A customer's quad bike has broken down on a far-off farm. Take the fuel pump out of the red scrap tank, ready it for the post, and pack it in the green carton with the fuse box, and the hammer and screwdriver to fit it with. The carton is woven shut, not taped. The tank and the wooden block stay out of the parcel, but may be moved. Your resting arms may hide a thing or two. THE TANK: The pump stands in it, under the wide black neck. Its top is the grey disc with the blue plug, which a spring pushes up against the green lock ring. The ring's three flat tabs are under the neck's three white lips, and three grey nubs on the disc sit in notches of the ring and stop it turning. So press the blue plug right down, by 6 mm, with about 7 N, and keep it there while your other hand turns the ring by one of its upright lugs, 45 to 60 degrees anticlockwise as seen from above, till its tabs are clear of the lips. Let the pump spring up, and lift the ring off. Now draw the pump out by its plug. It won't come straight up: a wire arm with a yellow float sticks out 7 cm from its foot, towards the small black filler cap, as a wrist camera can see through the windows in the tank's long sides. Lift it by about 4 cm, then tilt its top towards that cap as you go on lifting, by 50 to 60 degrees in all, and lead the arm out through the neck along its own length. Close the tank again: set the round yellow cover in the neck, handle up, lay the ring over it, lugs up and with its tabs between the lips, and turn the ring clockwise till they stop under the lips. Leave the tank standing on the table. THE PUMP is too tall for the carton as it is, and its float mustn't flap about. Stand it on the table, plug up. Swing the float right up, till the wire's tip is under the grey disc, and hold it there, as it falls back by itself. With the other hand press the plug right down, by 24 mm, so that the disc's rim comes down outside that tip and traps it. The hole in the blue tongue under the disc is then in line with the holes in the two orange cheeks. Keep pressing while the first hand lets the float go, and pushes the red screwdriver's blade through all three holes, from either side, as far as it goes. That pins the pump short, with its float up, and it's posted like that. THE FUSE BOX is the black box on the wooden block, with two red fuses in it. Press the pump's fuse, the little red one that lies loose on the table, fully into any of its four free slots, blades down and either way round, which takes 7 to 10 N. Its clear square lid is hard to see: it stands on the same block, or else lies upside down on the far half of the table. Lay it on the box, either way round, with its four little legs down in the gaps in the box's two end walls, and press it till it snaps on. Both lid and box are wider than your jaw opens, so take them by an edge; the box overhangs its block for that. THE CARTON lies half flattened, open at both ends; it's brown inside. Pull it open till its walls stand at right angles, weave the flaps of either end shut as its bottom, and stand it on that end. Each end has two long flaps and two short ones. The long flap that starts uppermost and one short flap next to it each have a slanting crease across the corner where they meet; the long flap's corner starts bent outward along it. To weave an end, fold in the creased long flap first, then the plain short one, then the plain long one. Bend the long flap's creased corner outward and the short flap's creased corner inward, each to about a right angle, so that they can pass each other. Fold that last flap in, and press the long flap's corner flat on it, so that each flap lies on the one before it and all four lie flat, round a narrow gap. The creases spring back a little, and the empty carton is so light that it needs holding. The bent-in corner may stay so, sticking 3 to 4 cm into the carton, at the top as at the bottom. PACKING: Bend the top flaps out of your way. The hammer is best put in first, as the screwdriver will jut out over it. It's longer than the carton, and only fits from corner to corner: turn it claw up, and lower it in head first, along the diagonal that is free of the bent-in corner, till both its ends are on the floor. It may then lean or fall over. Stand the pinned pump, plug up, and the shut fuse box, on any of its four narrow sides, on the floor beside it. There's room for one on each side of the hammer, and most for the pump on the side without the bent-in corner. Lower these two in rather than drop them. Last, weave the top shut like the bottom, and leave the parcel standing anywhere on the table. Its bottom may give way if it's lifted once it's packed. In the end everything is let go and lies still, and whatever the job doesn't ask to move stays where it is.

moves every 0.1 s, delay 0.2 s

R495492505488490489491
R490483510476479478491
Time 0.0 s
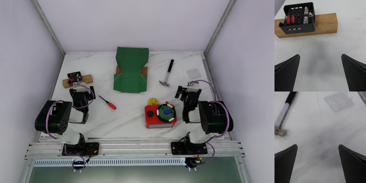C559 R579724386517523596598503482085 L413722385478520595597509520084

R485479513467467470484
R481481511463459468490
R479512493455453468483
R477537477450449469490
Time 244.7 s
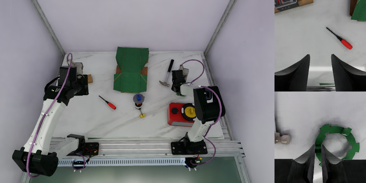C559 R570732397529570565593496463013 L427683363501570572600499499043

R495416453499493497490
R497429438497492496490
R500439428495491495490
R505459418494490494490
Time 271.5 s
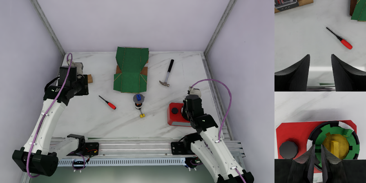C559 R571713347512566574599498485013 L427683363501570572600499499043

R492517487491496504490
R492517487491496504490
R492517487491496504490
R494508489492497503490
R496500492494498502490
R498490494496498500490
R501481497498499499490
R502478497497498496490
R502475497497497492490
R502479499499498493490
R503481502501499494490
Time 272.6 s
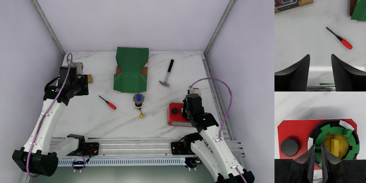C559 R571712346511569571599497487013 L427683363501570572600499499043

R505483504503501496490
R504482505505501497490
R503481507506501498490
R503480507506501498490
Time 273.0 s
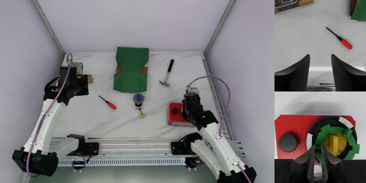C559 R571712345513573567599492489013 L427683363501570572600499499043

R502481507506500499490
R502481507506500499490
R502480507506500499490
R501481507506500499490
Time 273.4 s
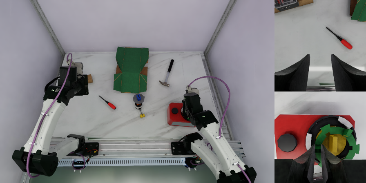C559 R571712345514573567599492489013 L427683363501570572600499499043

R501481507506500499490
R501481507506501499490
R502481507506501499490
R502481507506501499490
R502481507505501499490
R502481507506501499490
R502481507506501499490
R501481507506501499490
R502481507506501499490
R502481507506501499490
R502481507506501499490
R502481507506501499490
R502481507506501499490
R502481507506501499490
R502481507506501500490
R501482507505501500490
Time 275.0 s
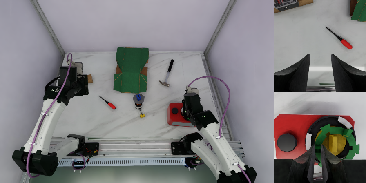C559 R571712345514572568599491489013 L427683363501570572600499499043

R501487505504501500490
R501492503
R501494503
R501494503
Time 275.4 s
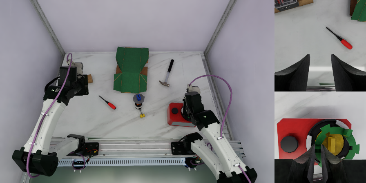C559 R571709346514570570599492489014 L427683363501570572600499499043

R501498502
R501501502
R501504501
R501507501502501499490
R501510501
R501513501
R500513501
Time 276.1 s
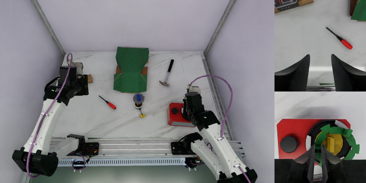C559 R572709346514569571599491488014 L427683363501570572600499499043

R500512502
R500511502
R500511502
R500511502
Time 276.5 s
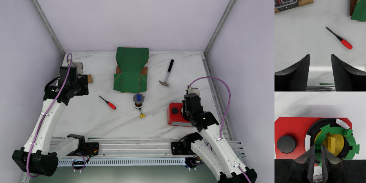C559 R572711345515570570599490489014 L427683363501570572600499499043

R500512502
R500510502
R500507502
R500506502
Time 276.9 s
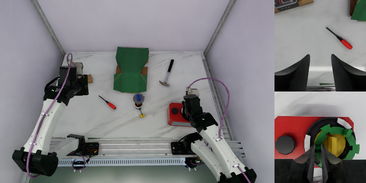C559 R572713345515569570599490489013 L427683363501570572600499499043

R500506501
R500506501
R500506501
R500506501
R500506501
R499506501
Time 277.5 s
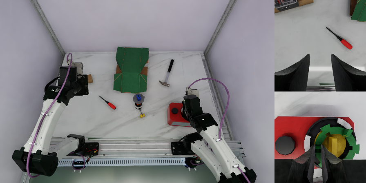C559 R572713345515569571599490488013 L427683363501570572600499499043

R499506500
R499506499
R499505498
R499505497
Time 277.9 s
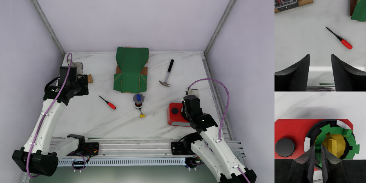C559 R572713346516567573599490488013 L427683363501570572600499499043

R499505497
R499505497
R499505497
R499505497
R499505497
R499505497
R499505497
R499505497
R497506498
R495506498
R494506498
R493506498
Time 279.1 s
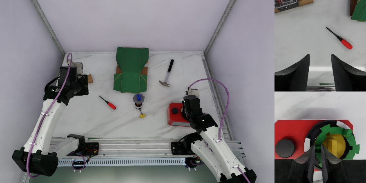C559 R572713346516566573599490487013 L427683363501570572600499499043

R492506498497500502490
R493506498497500502490
R492506498497500502490
R490505498497499503490
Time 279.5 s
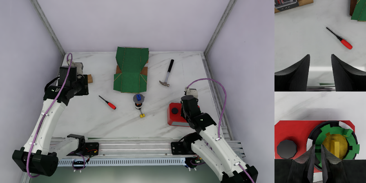C559 R571714347517566573599489487013 L427683363501570572600499499043

R490505498497499503490
R490505497497498504490
R490506496496498507490
R491508494495497509490
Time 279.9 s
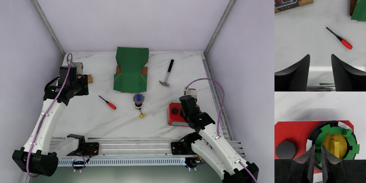C559 R571714347520565573598487485013 L427683363501570572600499499043

R491509493494497511490
R490511491493496513490
R491512489492495512490
R491514487492494511490
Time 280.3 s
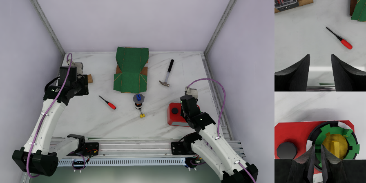C559 R571714347519566573598491483013 L427683363501570572600499499043

R491514487491493508490
R491516486491493505490
R491516486490492503490
R491516486490493503490
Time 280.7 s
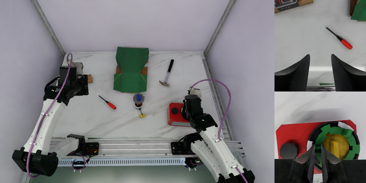C559 R571713348514566574598499482013 L427683363501570572600499499043

R491516486490493503490
R491516486490493503490
R491516486490493503490
R491516486490493503490
R493508489492495502490
R495500492494496502490
R498490494496497500490
R501480497498499499490
R500477496496496496490
R501475496496494493490
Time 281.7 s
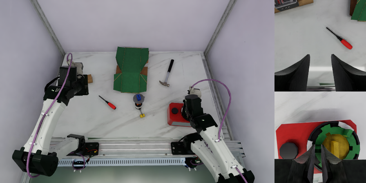C559 R571713347514567573598499483013 L427683363501570572600499499043

R502478497498494494490
R502480501501495495490
R503481503503497496490
R502481505504497497490
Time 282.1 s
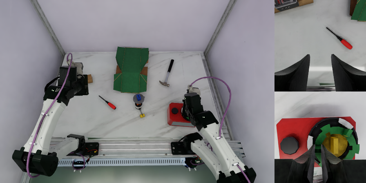C559 R571712345513572569599495486013 L427683363501570572600499499043

R501480506505498498490
R501479506505498498490
R501479506505498498490
R501479507505498498490
R501479507505498498490
R501479507505498498490
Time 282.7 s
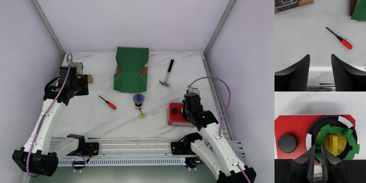C559 R571712345514573567599494487013 L427683363501570572600499499043

R501478507506498498490
R501478507506498498490
R501478507506498498490
R501479507505498498490
R501479507505498498490
R501479507505498498490
R501478508506498498490
R501478508506498498490
R501480507506498498490
R502484506504499498490
R502485505504499498490
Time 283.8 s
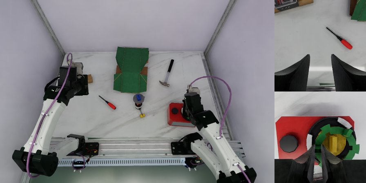C559 R571711345513572568599493487013 L427683363501570572600499499043

R502485505504499498490
R502485505504499499490
R502485505504499499490
R501486505504499499490
R500486505504499499490
R500486505504499499490
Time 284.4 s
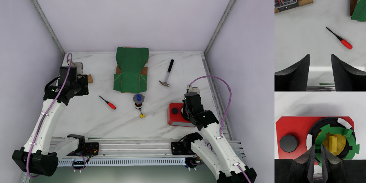C559 R571711345513572568599493488013 L427683363501570572600499499043

R501486505504499499490
R501486505504499499490
R501486505504499499490
R501486505504499499490
R501486505504499499490
R501486505504499499490
R501486505504499499490
R501486505504499499490
R501487505503500499490
R502491504
R502496502
R502499500
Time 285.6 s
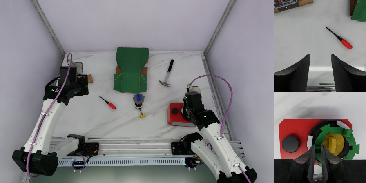C559 R571708346513570570599493489013 L427683363501570572600499499043

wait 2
R502503500
R502507500500501498490
R502510499
R502514499
R502517499
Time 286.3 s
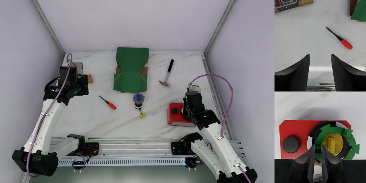C559 R571707346513569571599493488013 L427683363501570572600499499043

R501518498
R501518499
R500517499
R500517500
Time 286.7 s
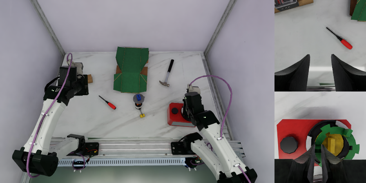C559 R571709346514569571599492488013 L427683363501570572600499499043

R500517499
R500516500
R500517499
R500515500
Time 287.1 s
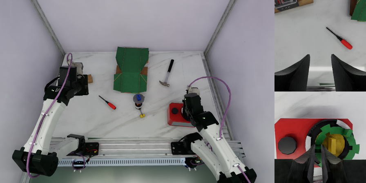C559 R572711346514569571599491488013 L427683363501570572600499499043

R500513500
R500510500
R500510500
R500510499
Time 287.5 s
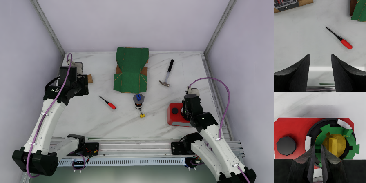C559 R572713346514569571599492488013 L427683363501570572600499499043

R500510499
R500511499
R500511499
R500510499
R500511499
R500511499
R500511499
R500511499
R500511499
R500509499
R500507499
R500508497
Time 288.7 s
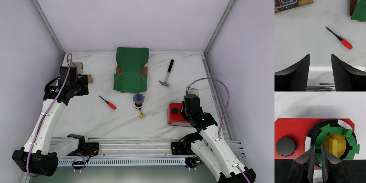C559 R572713346515568572599491488013 L427683363501570572600499499043

R499507496497500500490
R500506496497500499490
R500507495497500499490
R500506496497500500490
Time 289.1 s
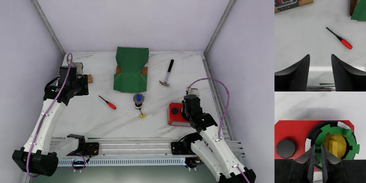C559 R572713347515567573599492488013 L427683363501570572600499499043

R500506496497501500490
R500506496497501500490
R501506496497501500490
R501506496497501501490
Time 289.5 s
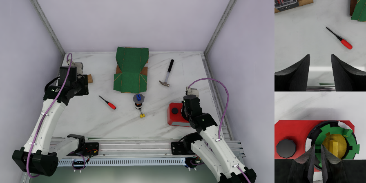C559 R571713347515567573599491488013 L427683363501570572600499499043

R501506496497501501490
R498506496497501501490
R495506497497500501490
R494507497497501501490
R494507498497502501490
R493506498497502502490
